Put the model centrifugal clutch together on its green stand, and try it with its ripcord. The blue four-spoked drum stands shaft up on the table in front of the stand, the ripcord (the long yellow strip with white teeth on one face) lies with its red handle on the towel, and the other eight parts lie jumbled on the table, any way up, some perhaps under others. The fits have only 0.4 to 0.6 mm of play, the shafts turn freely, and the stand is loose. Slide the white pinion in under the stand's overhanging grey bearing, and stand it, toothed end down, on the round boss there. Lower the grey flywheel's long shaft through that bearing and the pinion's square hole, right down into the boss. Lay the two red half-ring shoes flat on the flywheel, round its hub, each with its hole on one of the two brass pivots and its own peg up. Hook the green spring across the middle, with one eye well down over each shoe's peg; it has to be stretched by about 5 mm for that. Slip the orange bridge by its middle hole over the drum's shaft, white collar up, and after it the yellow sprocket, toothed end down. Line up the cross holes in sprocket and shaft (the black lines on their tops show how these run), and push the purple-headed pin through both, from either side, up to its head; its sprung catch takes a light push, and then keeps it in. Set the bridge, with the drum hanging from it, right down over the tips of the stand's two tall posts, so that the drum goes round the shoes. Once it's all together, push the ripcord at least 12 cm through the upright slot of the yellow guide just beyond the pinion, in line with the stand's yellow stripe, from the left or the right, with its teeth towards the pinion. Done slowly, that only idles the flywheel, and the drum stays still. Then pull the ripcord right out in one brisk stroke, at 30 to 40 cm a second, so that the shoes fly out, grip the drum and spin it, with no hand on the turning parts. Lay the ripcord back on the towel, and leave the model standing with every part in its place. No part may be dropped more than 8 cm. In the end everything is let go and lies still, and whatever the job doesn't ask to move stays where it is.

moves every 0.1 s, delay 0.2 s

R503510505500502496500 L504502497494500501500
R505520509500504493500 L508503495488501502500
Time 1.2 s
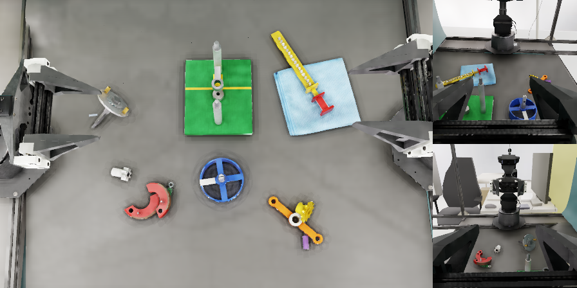C579 R540614287401487498498498600062 L454629285600506502502497400063

R509537517499507485500 L511511490476500504500
R511550522498509479500 L514516486466499506500
R513558526497511473500 L513521484457496507500
R514559527496512471500 L512526484452493509500
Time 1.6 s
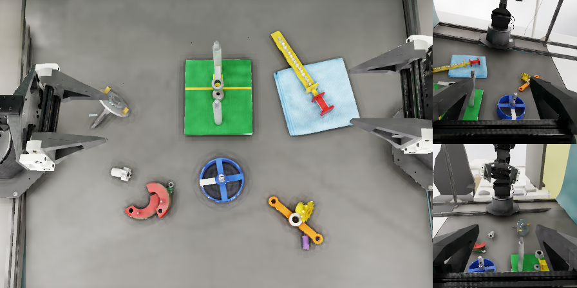C579 R542623291400499504504498600062 L457633284599510501504477403063

R510548521496510476500 L509526485452490510495
R507535515496507481500 L506527485453488511495
R503518506497503490500 L502528486455485512495
R502505502499501497500 L500528486456483512500
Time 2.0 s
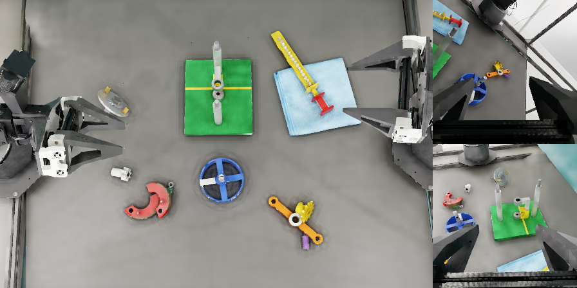C579 R546643300407533517517499599062 L461644279597524502520424439059

R500498500 L496527487458481513500
R500498500 L493527487460480514500
L488527487462477515500
L485527487463476516500
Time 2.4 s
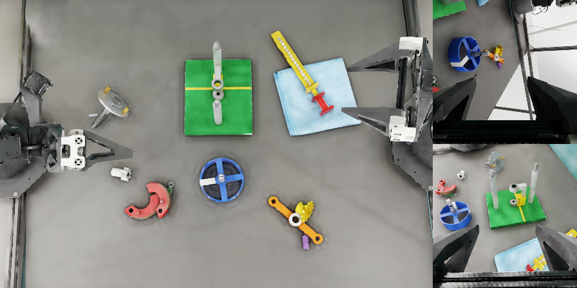C579 R547645301408536517518499598062 L459656276591541507542409493057

L481527487464473517495
L478528488464471519495
L473529488466468520495
L471529488468466522500
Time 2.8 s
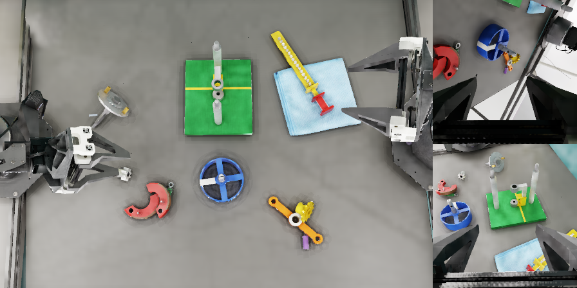C579 R547645301408536517518499598062 L453666273579560511551425542054

L467528489470464523500
L466527490471463523500
L468528492478468520500
L472528494483474517500
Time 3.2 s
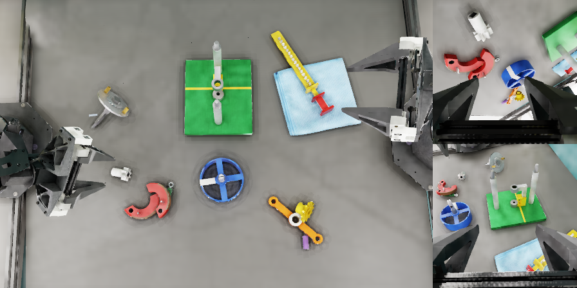C579 R547645301408536517518499598062 L442678271554583513537463585051

L484521495489484511500
L492514497494492506500
L499506496497497502500
L501500496498499500500
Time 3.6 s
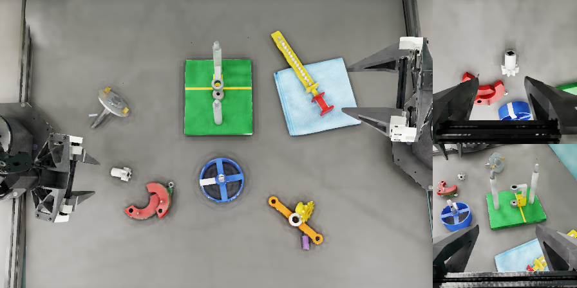C579 R547645301408536517518499598062 L434686269535593509516485598051

L502499497
L502498497
L502498497
L502498497
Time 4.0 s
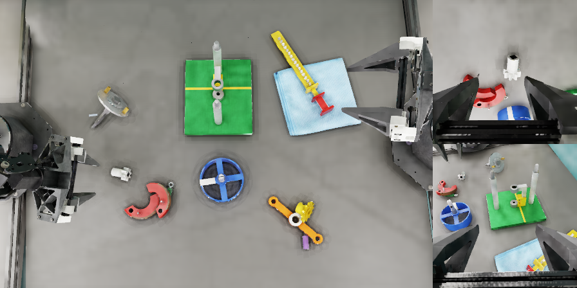C579 R547645301408536517518499598062 L433687268533594508514487598051

L502498497
L502498497
L502498498
L502498498
L501498498
L501499499
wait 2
L502502502500501499494
L502506505501501500494
L505513509501502500489
L505519514502502501491
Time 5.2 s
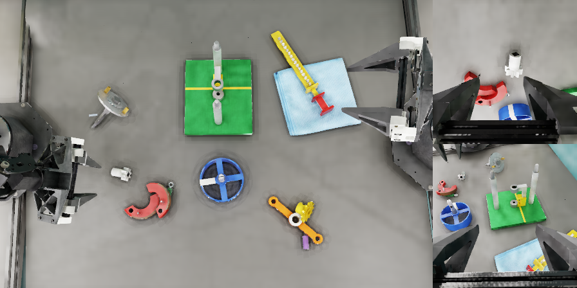C579 R547645301408536517518499598062 L434687268535594506514488598047

L505523515502501501490
L504524514501500501494
L502523510
L500521507
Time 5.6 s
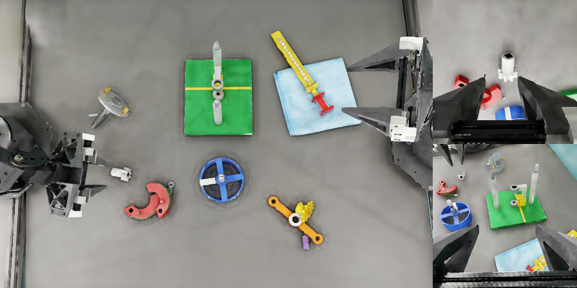C579 R547645301408536517518499598062 L438691271536593506515487598034

L499518504
L498517504
L497514504
L495512504
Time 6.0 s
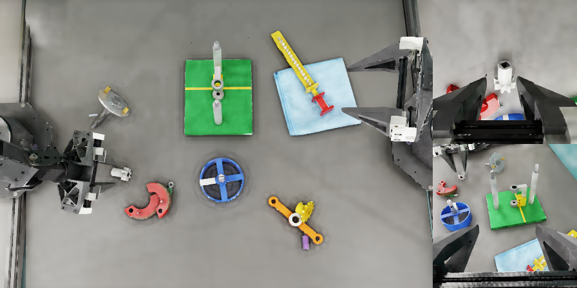C579 R547645301408535517518499598062 L440697272536593506515488598033

L495508504
L494506504
L494505504
L493505504
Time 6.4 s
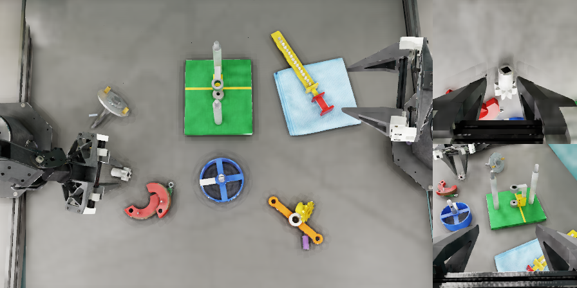C579 R547645301408535517518499598062 L441699272537593506516487598033

L493504504
L495503503
L497502502
L498502501
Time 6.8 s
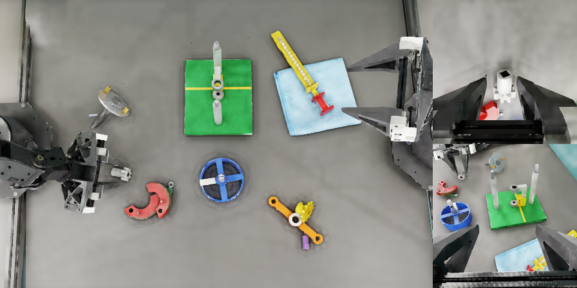C579 R547645301408535517518499598062 L440700273536593507516487598033

hold
hold
hold
hold
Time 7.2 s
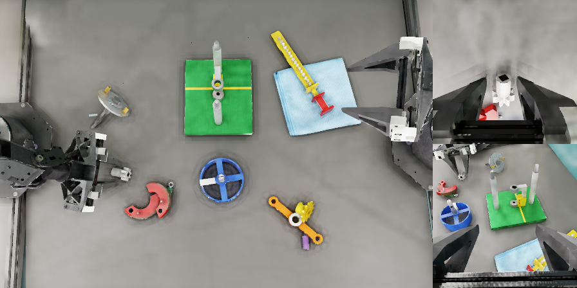C579 R547645301408535517518499598062 L439700273535593507516487598033

L500500500500501500468
L500500500500501500468
L500500500500501500482
L501499500500501500485
L500500500500500500485
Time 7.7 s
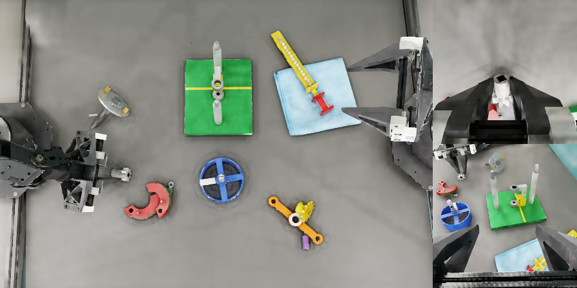C579 R547645301408535517518499598062 L439700273535593507516487598016

L500500500500500500485
L505491498500500498490
L509482497499500497490
L507475497
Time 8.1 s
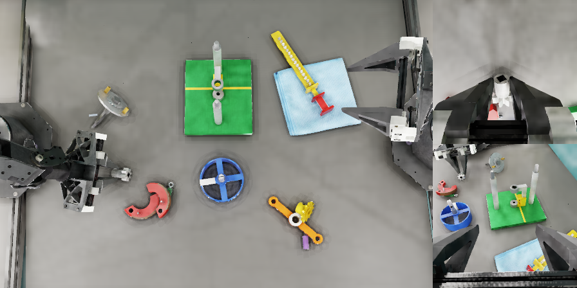C579 R547645301408535517518499598062 L439700273535594507516487598016

L504471497
L502475497499500499490
L502480497
L501489498500500500490
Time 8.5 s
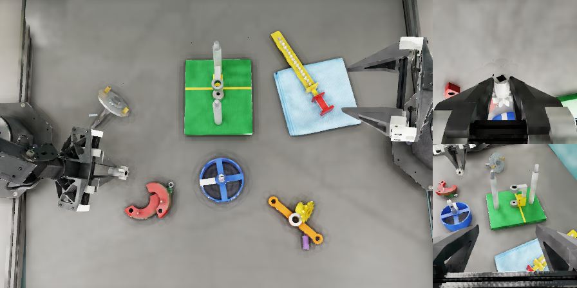C579 R547645301408535517518499598062 L439693273536593507517486598016

L501495498
L503497497
L504497497
L504497497
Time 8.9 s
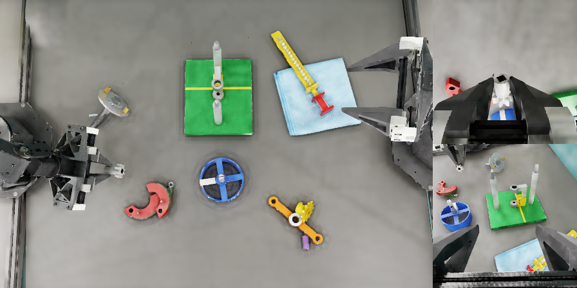C579 R547645301408535517518499598062 L438691274534594507516486598016

L504496497
L503497497
L504497497
L503497497
L503497498
L502498499
L502498499
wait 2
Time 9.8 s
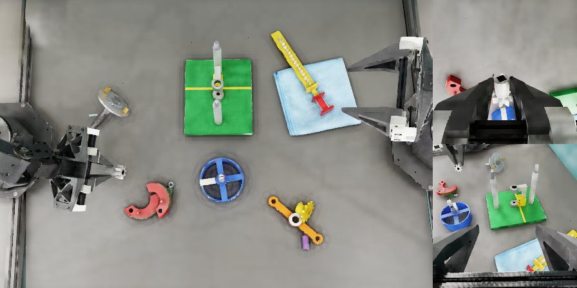C579 R547645301408535517518499598062 L439691273535593507516487598016

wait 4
L503496502504505499490
L506492504508509498490
L513487510518519497490
L517486516527526497490
L522482521536532498490
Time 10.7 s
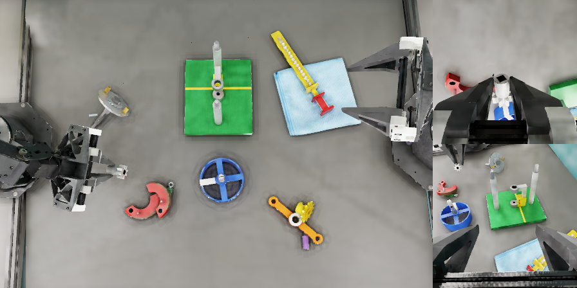C579 R547645301408535517518499598062 L441689274538592510524480595016

L526481524542534498490
L528481524545534499490
L529481524547533501490
L530483526549531503490
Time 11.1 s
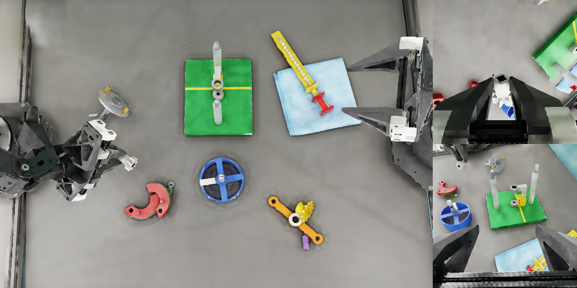C579 R547645301408535517518499598062 L449682281548582531554444563016

L529486528550528504490
L527491527551527507490
L525495528552527510490
L527498528553526511490
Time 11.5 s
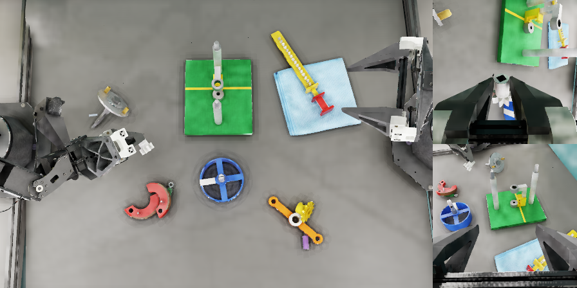C579 R547645301408535517518499598062 L460676290562556554571430492016

L530500527552525511490
L535503525550523511490
L539505524548522510490
L535510522538519508490
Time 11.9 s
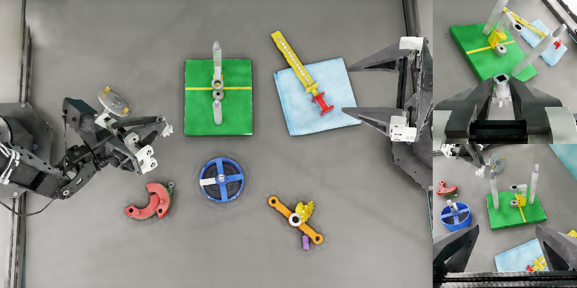C579 R547645301408535517518499598062 L470676297573533560569459440016

L529514521529516506490
L518514515518510505490
L510511511510506503490
L505504505504503500490
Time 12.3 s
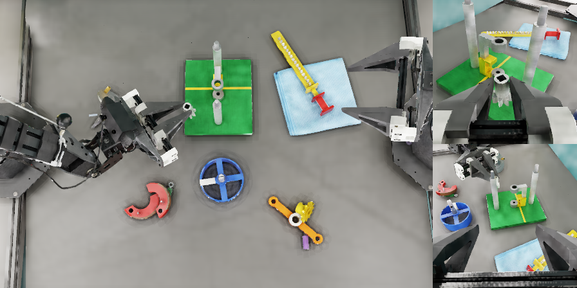C579 R547645301408535517518499598062 L482680305582517554555498417016

L501500503
L499497503
L498497504
L498497503
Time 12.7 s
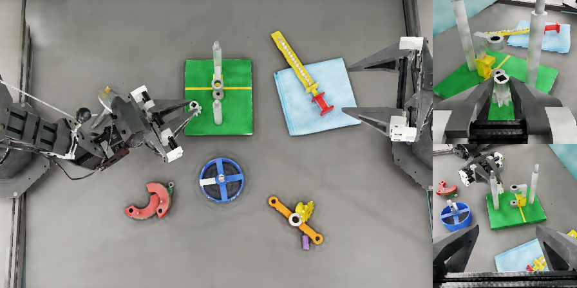C579 R547645301408535517518499598062 L484683306585516551551504414016

L498497504
L498498503
L498498502
L498499501
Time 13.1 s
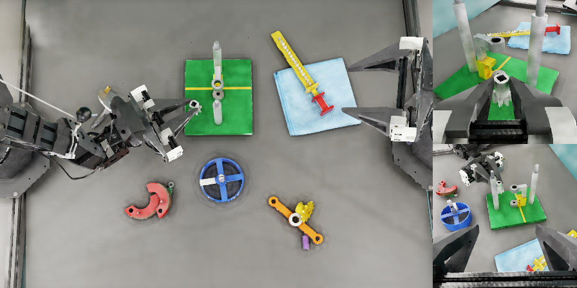C579 R547645301408535517518499598062 L484682306585515551551504414016

hold
hold
hold
hold
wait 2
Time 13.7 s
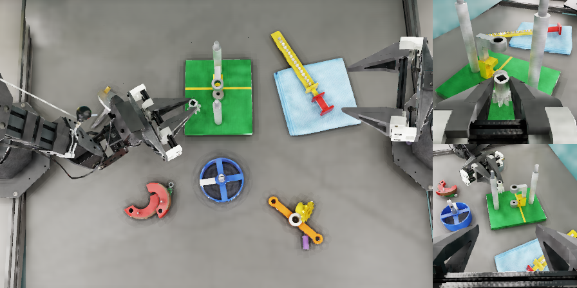C579 R547645301408535517518499598062 L484683307584515552552504414016

L502500501
L504501502
L506502503
L509502504
L512503505500501500490
L513505506
L514505506500502501490
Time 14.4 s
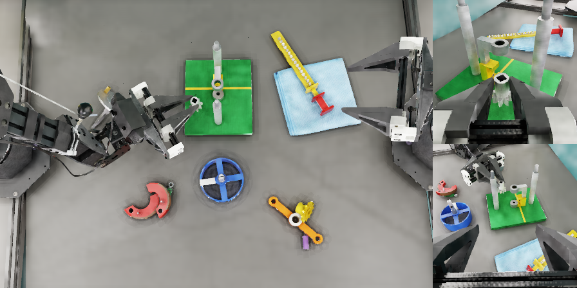C579 R547645301408535517518499598062 L485682308584514552552504414016

L515505506
L516505506
L516505507
L516504507
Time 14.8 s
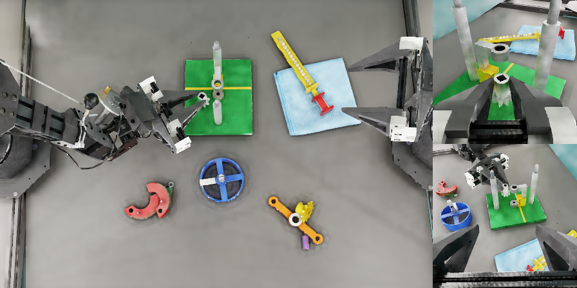C579 R547645301408535517518499598062 L489683311585515550551503414016

L516504506
L514504504
L511505504
L509505502
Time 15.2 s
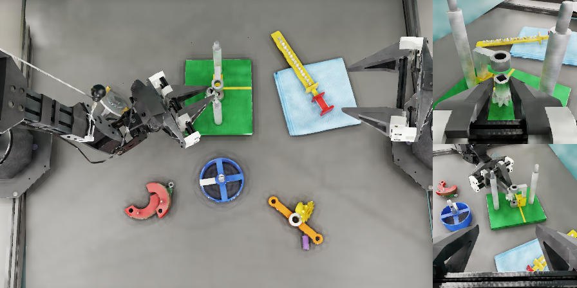C579 R547645301408535517518499598062 L493683313585515550551503414016

L507505501
L506505500
L505504500
L505503500
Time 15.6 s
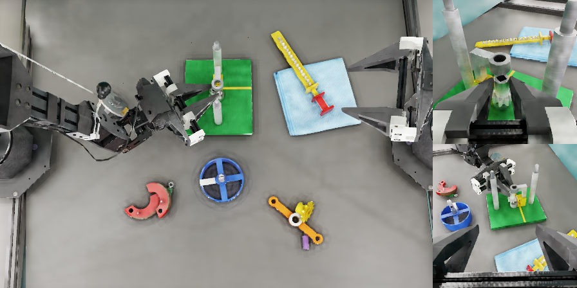C579 R547645301408535517518499598062 L495684314585515550550503414016

L504503499
L503502500
L504502499
L503502500
L503502499
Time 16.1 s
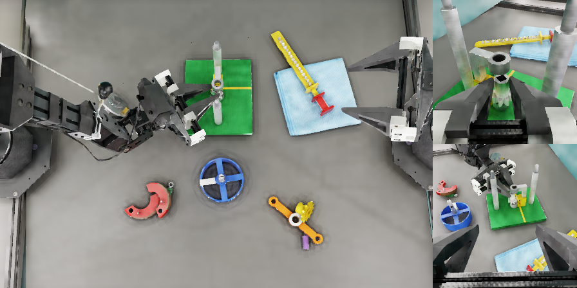C579 R547645301408535517518499598062 L495685314585515550550503414016

hold
hold
hold
hold
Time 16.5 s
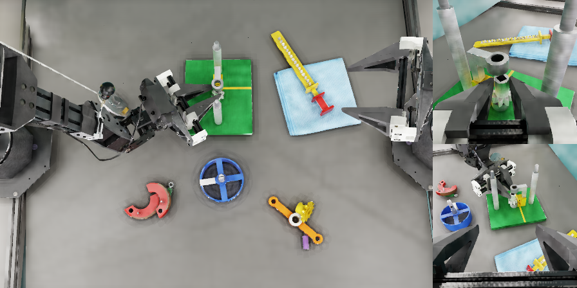C579 R547645301408535517518499598062 L496685314585515550550504414016

hold
L500501500
L500502500
L500502500
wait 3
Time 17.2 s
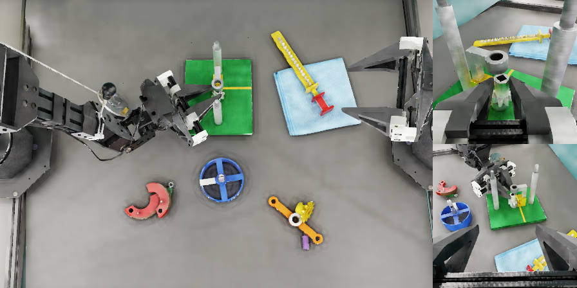C579 R547645301408535517518499598062 L496686314585515550550504414016

L499501501
L500501502
L500500503
L500500504499500499490
L500500503
L500500503
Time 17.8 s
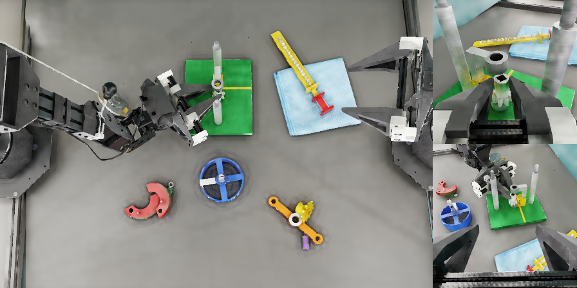C579 R547645301408535517518499598062 L496686314586515550550504413016

L499500503
hold
L499501502
hold
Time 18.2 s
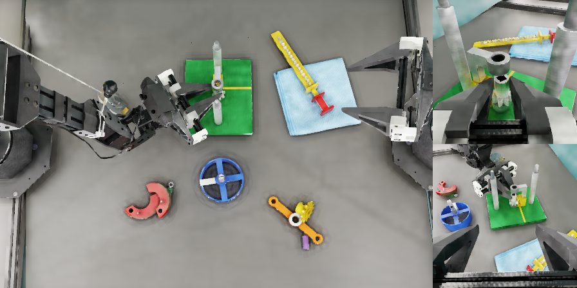C579 R547645301408535517518499598062 L496686315586514549549503413016

hold
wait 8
L500500500500501500514
L500500500500501500509
L500500500500500500506
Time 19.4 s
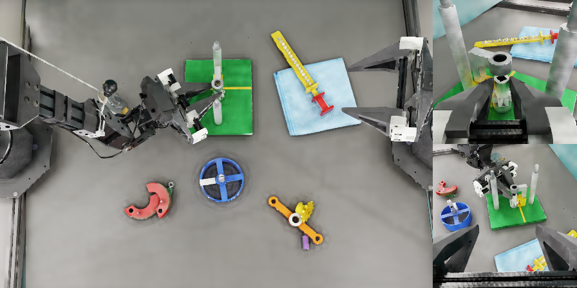C579 R547645301408535517518499598062 L496686315586514550550503413017

hold
hold
hold
L495497495
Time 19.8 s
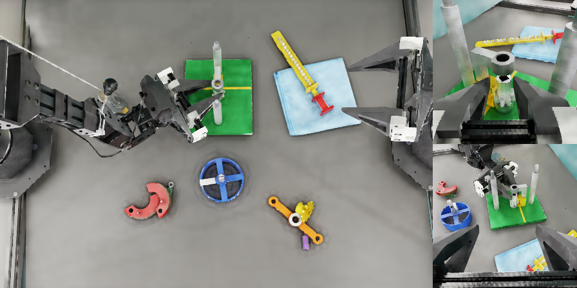C579 R547645301408535517518499598062 L496686316585515550550503413024

L490493491
L482493485
L477491482
L478492484
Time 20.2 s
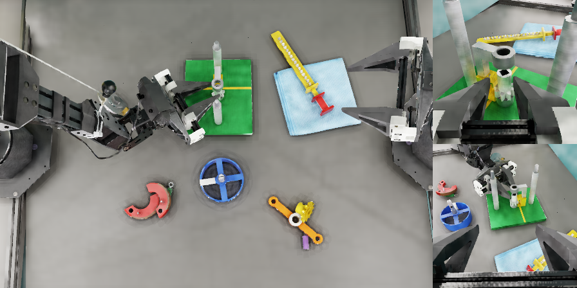C579 R547645301408535517518499598062 L494686315585516550550503414024

L481493487
L489495494
L496496497
L499497498
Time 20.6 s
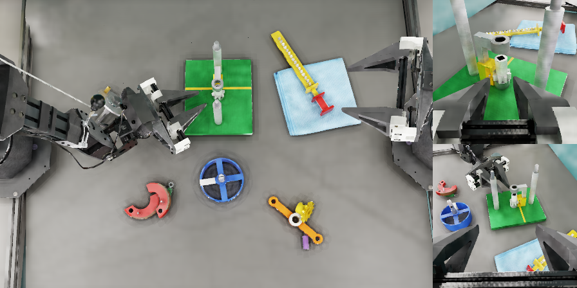C579 R547645301408535517518499598062 L487685310585515550550504413024

L499497499
L499497498
L499497499
L499497499
L499498498
L499498498
L500498499
hold
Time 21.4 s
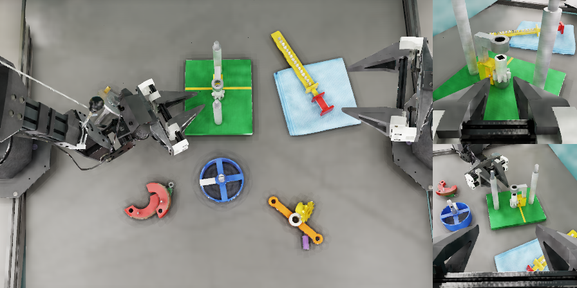C579 R547645301408535517518499598062 L487685309586515550550503413024

hold
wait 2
L497500503495500501500
L494500506489499501500
L491497507478497501500
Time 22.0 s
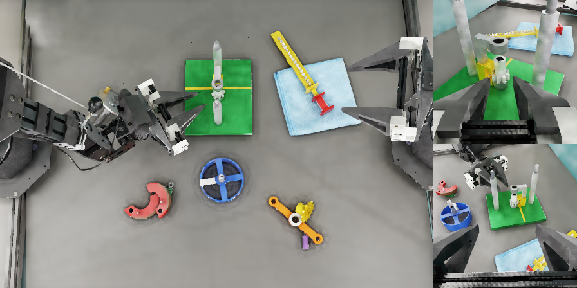C579 R547645301408535517518499598062 L487684309586515549549502413024

L489495508469495501500
L487493506461493501500
L484494505457491501500
L487492506457489501505
